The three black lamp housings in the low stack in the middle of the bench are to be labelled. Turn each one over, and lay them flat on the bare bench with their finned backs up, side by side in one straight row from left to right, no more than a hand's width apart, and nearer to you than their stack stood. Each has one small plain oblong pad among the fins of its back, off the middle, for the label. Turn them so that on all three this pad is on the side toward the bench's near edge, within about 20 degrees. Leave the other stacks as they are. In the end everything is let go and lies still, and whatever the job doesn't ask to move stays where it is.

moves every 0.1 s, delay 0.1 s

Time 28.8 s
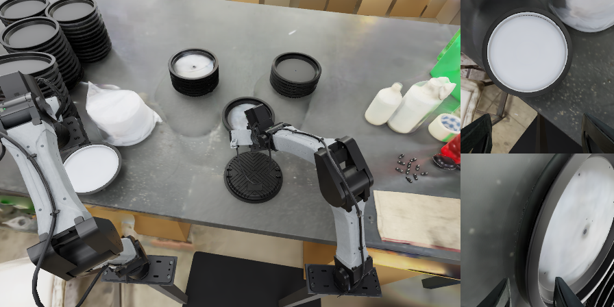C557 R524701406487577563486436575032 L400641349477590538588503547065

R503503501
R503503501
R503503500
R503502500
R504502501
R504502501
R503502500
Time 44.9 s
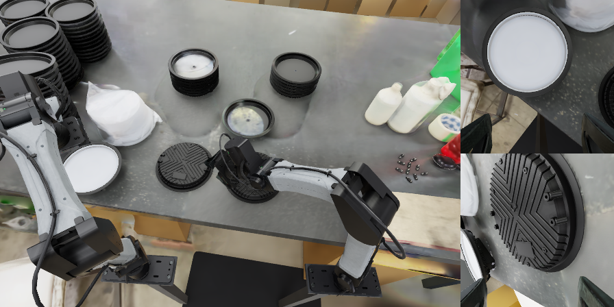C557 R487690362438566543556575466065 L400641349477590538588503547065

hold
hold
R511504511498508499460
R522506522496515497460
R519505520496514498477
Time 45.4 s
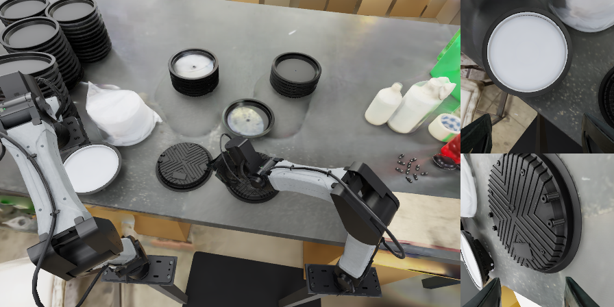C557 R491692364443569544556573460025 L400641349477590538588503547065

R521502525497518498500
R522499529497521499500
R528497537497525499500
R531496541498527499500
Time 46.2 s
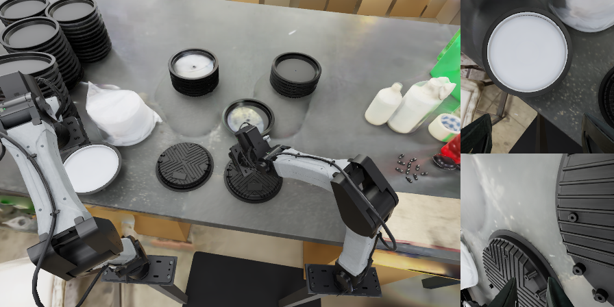C557 R507694378465576554542565436022 L400641349477590538588503547065

R523494529501520500500
R525494530500522499500
R520494526501518499500
R523494528502520499500
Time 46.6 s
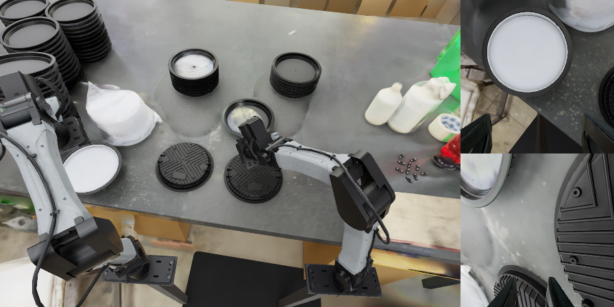C557 R515694386476578558531563428022 L400641349477590538588503547065

R523495527501520499500
R521495526501519499500
R519500523502516500500
R514504518503513500500
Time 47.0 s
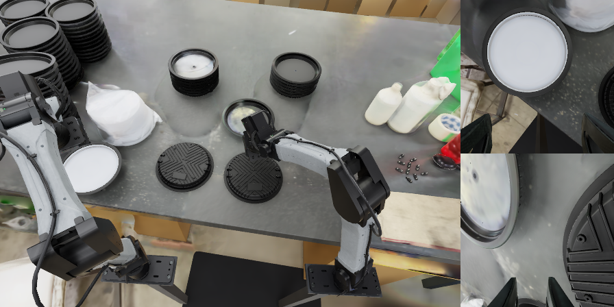C557 R521695392487579560520561424022 L400641349477590538588503547065

R512506515502512500500
R509505514503510500500
R508501514503509500500
R507499513504508500500
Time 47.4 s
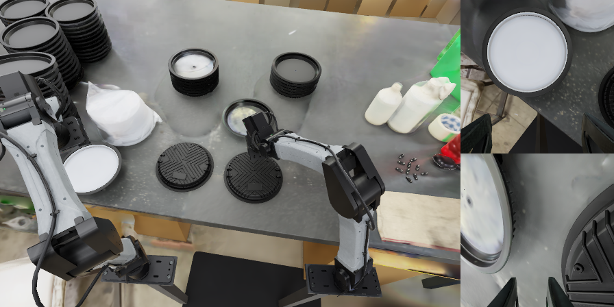C557 R524699394493580560515560421022 L400641349477590538588503547065

R506498513504508500500
R506499512504507500500
R506499512503507501500
R505498511503506501500
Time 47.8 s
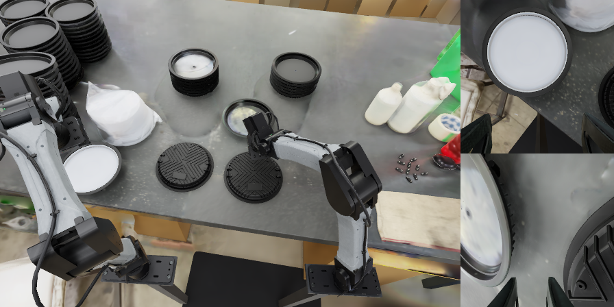C557 R527702396496580560512560421022 L400641349477590538588503547065

R503496509503505501500
R501494508504504501500
R501492508504504501500
R501493507504504500500
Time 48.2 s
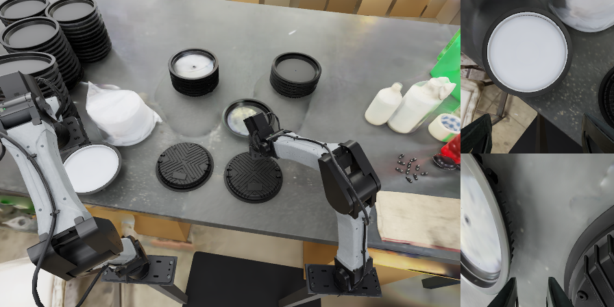C557 R527702396496580560511560421022 L400641349477590538588503547065

R501493506503504500500
R500494505503503500500
R500497503
hold
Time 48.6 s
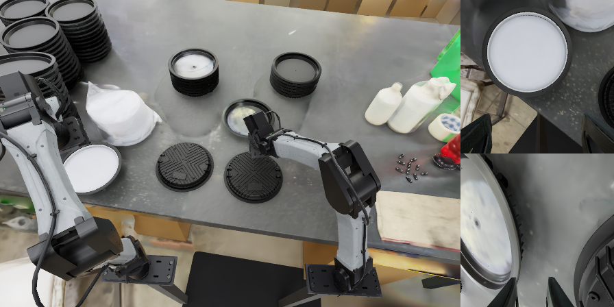C557 R527700398498578562509562422022 L400641349477590538588503547065

hold
hold
R498501499
R497504506499499500510
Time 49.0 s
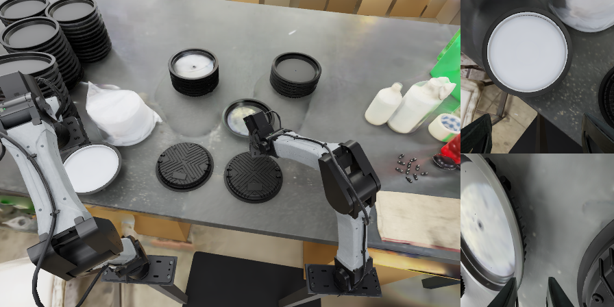C557 R528700398499578563508563422022 L400641349477590538588503547065

R495506512500499500510
R496507515500499500506
R499506510
R500503510
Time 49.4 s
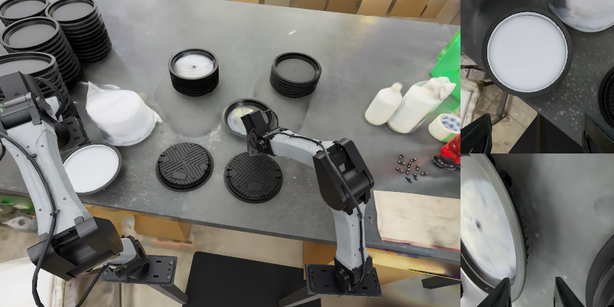C557 R526703402499578563508562422032 L400641349477590538588503547065

R500501510
R499501511
R500503510
R500503509
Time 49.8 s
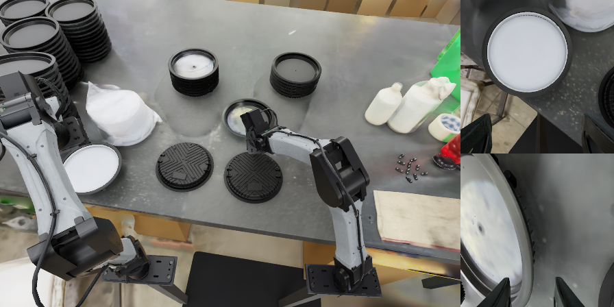C557 R526704405499577563507563423032 L400641349477590538588503547065

R500504509
R500503508
R500502505
hold
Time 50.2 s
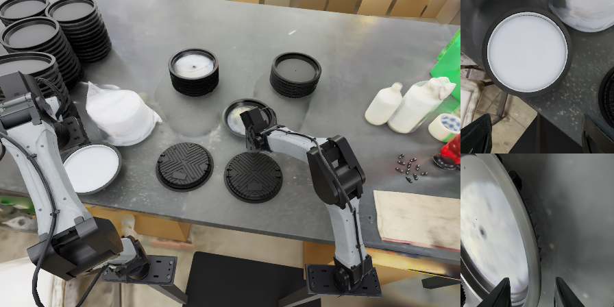C557 R526705407500577563507563423032 L400641349477590538588503547065

hold
hold
hold
R499501505
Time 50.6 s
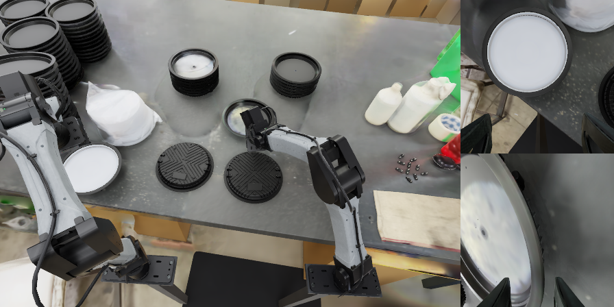C557 R526704408499577563508563423032 L400641349477590538588503547065

R498503510
R499505511499500500495
R500507508499500500495
R500505506
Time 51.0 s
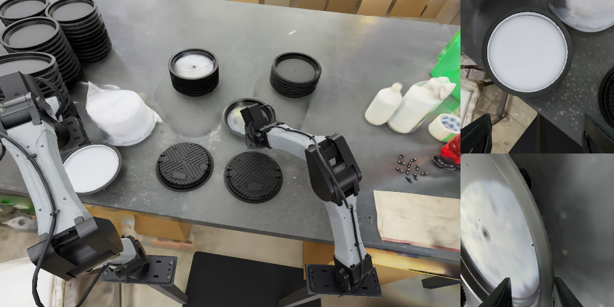C557 R525706411498578563508563422028 L400641349477590538588503547065

R500502504
R500500502
hold
hold
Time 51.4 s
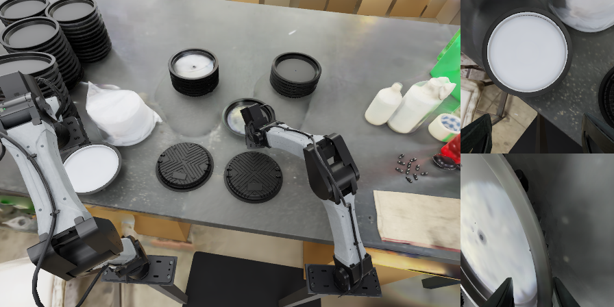C557 R525707411498578562509562422028 L400641349477590538588503547065

hold
R500499501500500500472
R500500501500500500472
R500498502500501500491
R499496501501500500491
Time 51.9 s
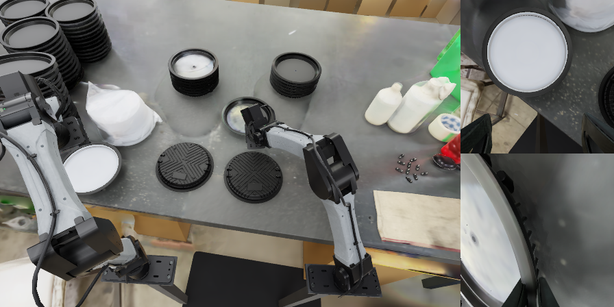C557 R525708411498579562509562422009 L400641349477590538588503547065

R499496501501500500491
R500492500
R500486499
R500476499
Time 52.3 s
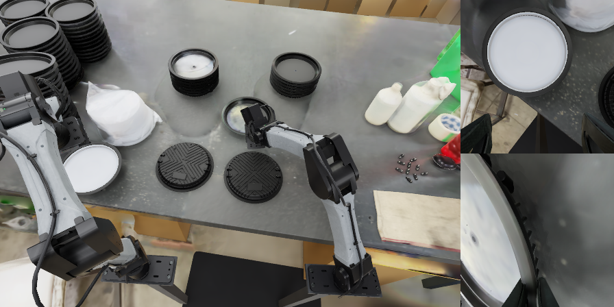C557 R525707411498579561509561421009 L400641349477590538588503547065

R499466500
R499459500
R498453502504500502491
R497453503506500503491
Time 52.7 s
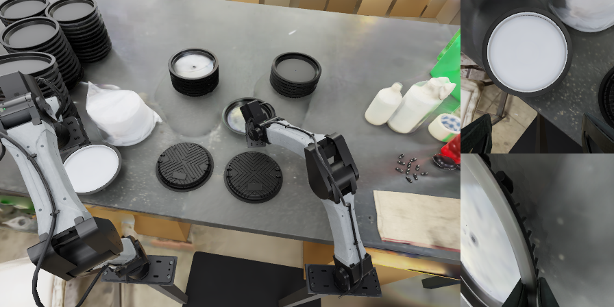C557 R526705410500582557511557418009 L400641349477590538588503547065

R496452505507500504491
R496453506508501504491
R496452506508501504491
R506452499507493505491
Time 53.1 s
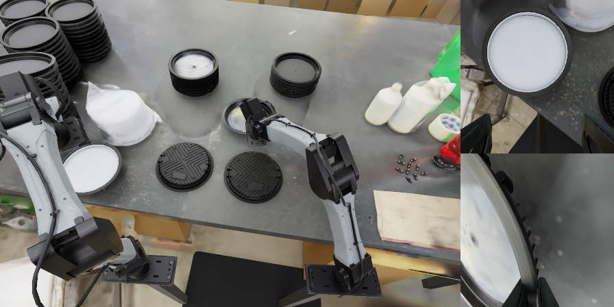C557 R526704409501583556511555417009 L400641349477590538588503547065

R517450492506484505491
R526451485503478504491
R531457482501475502491
R517469485502480501491
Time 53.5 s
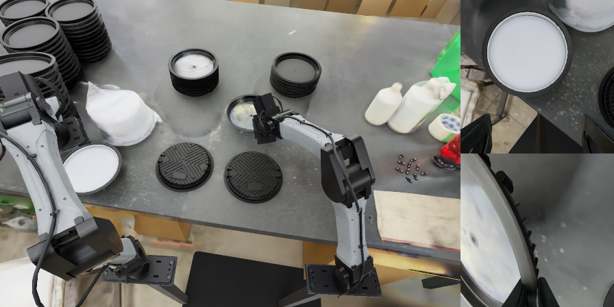C557 R534694407490583555521556420009 L400641349477590538588503547065

R511476481500479500491
R509479480499480500491
R510477479499480501491
R508474487502486503491
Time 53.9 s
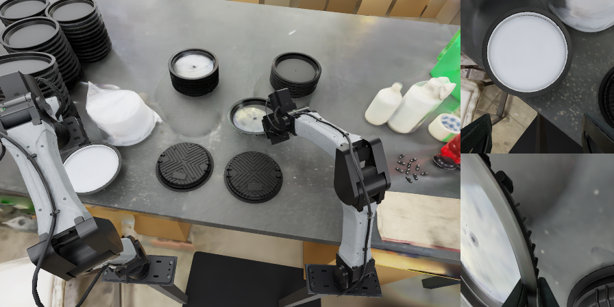C557 R539694402483586547537550422009 L400641349477590538588503547065

R506472489503487503491
R504474487503488503491
R503476487502488503491
R503476488502490503491
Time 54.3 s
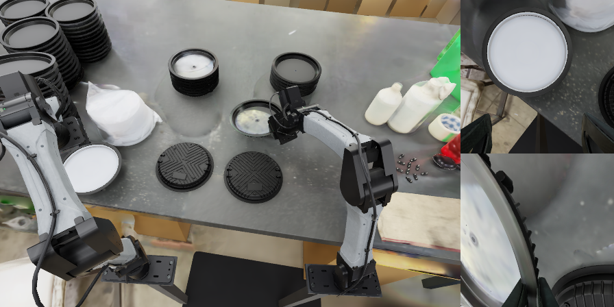C557 R543692401479587545544549425009 L400641349477590538588503547065

R503476489502490503491
R503475490503491503491
R502472492504491504491
R500471493505493504491
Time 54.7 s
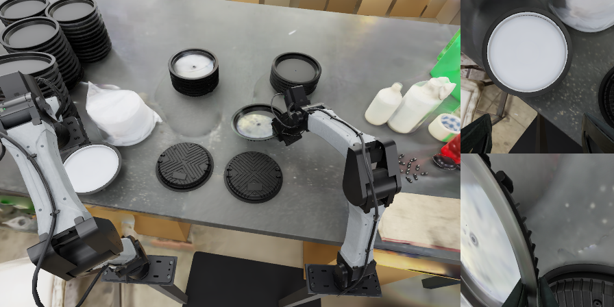C557 R545692398478589540550545427009 L400641349477590538588503547065

R497472495505494505491
R495473496505496505491
R495475496504497505491
R496474496505498505491
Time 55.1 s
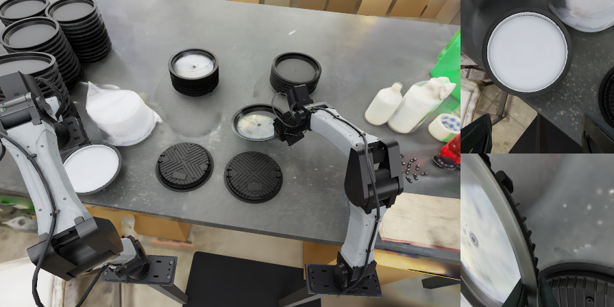C557 R546691398476589539553546428009 L400641349477590538588503547065

R496474497505498505491
R496477497504498504491
R497487498502499503491
R499498498
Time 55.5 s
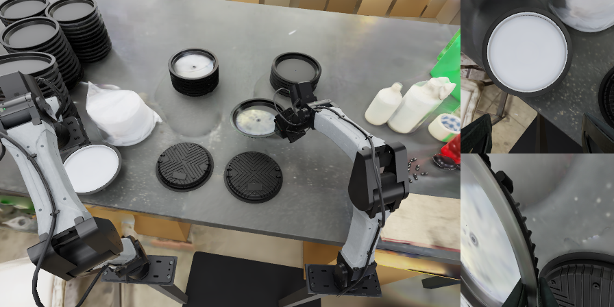C557 R544684397472586543552551432009 L400641349477590538588503547065

R500503499
R501504499
R501504499
R501504499
R501504499
R501504499
R500504499
R500503499
R500503500
R510497493498492498491
R520492487496485496491
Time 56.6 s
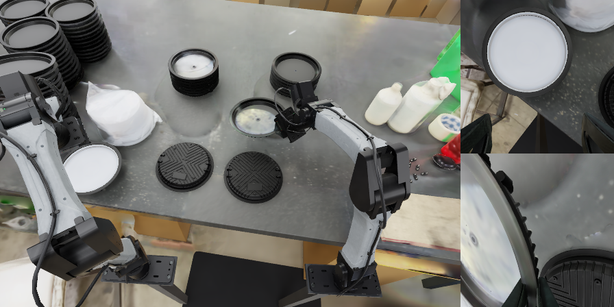C557 R545685396472587541553549431009 L400641349477590538588503547065

R526484485497478494491
R523471493502474495491
R518462498507471496491
R517463497508469496491
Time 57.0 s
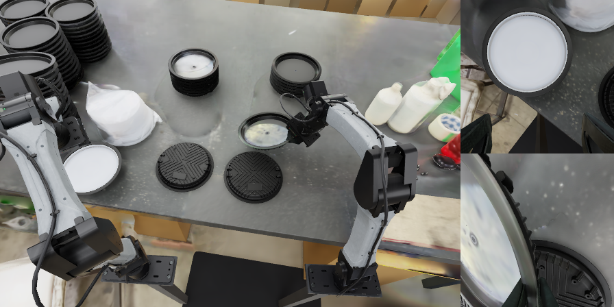C557 R556683387473593525569537437009 L400641349477590538588503547065

R518467494507469494491
R519468494508470493491
R519469496510471492491
R521470496511472490491
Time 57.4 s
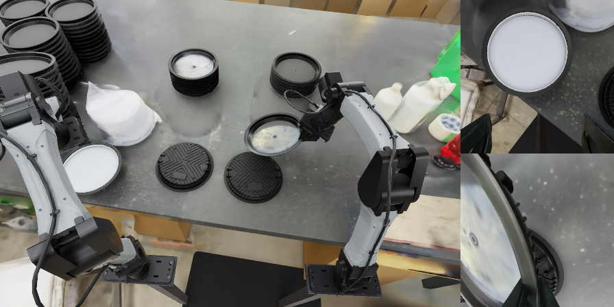C557 R564676382474595517586531459009 L400641349477590538588503547065

R522469495512473487491
R523466495514475485491
R523463495515477484491
R524463494514478483491
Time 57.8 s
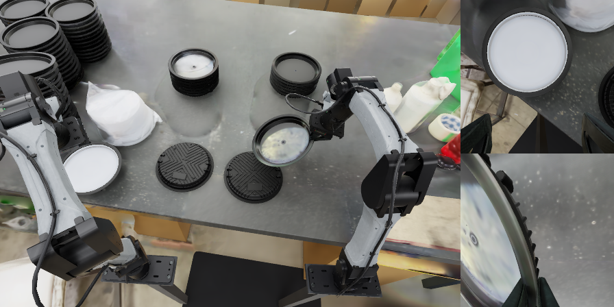C557 R571670378483597518597520484009 L400641349477590538588503547065

R525465495513480482491
R525468495512482480491
R526470495511483478491
R526470495510484477491
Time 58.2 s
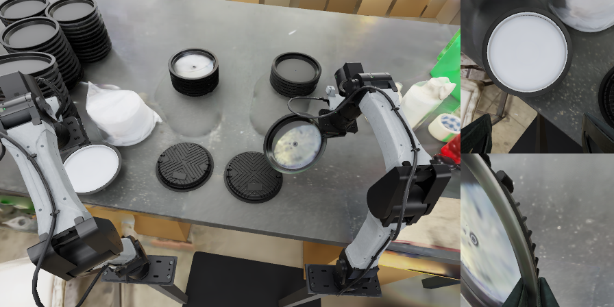C557 R578662376496597525600503503009 L400641349477590538588503547065

R525473495508485476491
R523475495507486475491
R523479496506487474491
R521482495504487473491
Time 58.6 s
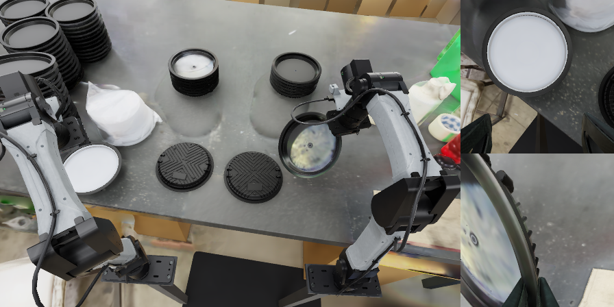C557 R585656374513594532597481516009 L400641349477590538588503547065

R521488495502487472491
R521494496501488471491
R521495497501488471491
R520493497501488470491
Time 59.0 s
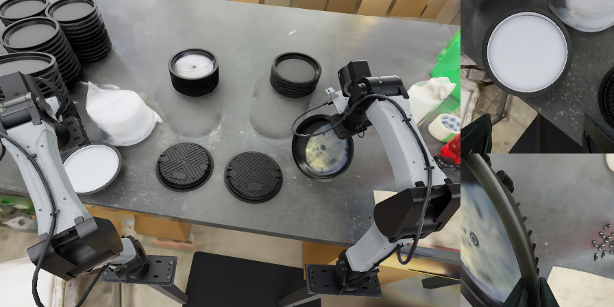C557 R590654372530589536587459529009 L400641349477590538588503547065

R519490498502488470491
R519488499503488471491
R518486499505488471491
R518485499506489471491
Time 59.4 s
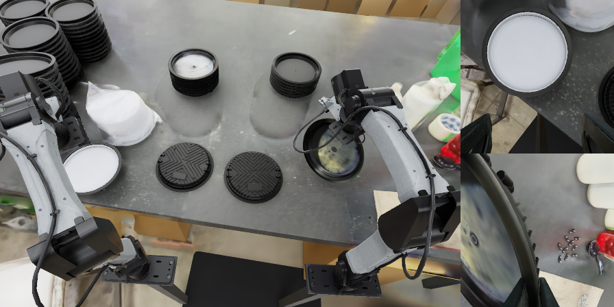C557 R594653373544578544571440537009 L400641349477590538588503547065

R516486498507490472491
R515487497508491472491
R513490496508492474491
R512493494507493475491
